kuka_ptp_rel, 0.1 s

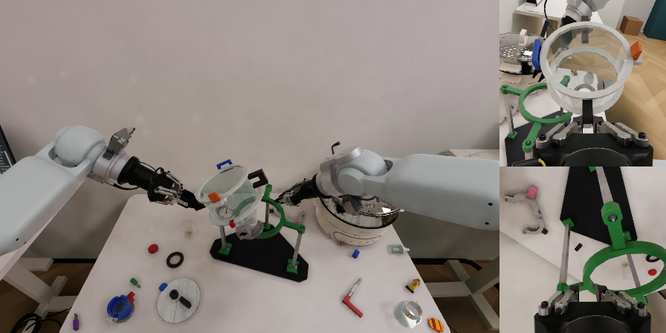R joints 47 44 -96 94 -84 25 6, 600 -87 280, 43 52 -74, -76 65 1, 24. L joints 1 -38 21 -79 -39 27 86, 487 131 379, -12 -84 -53, -98 2 19, 14. Camera 100 -9 833, 76 2 -65, 2 -100 -1

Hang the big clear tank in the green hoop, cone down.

R: GRIP(24.9)
L: PTP_REL {A1 -5.50, A2 -1.85, A3 5.21, A4 1.33, A5 0.46, A6 -0.65, A7 0.08}
L: GRIP(0.0)
